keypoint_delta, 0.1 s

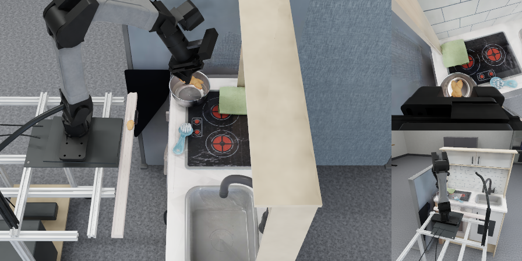R -18 1125 993, 47 87 -10, -26 3 -97, 17. Camera 1266, 1 81 58, 100 -1 0

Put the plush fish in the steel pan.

R503540499486506476495503510
